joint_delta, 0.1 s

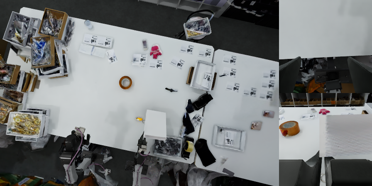R joints 4 72 26 54 2 1, 397 -202 234, 99 5 15, 5 -100 -1, 4. L joints 11 86 111 -87 6 10, 280 272 307, 48 -2 -88, -2 -100 1, 87. Camera 658 -103 1503, 5 2 -100, 23 -97 0

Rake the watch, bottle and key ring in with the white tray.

R469594603503468498496
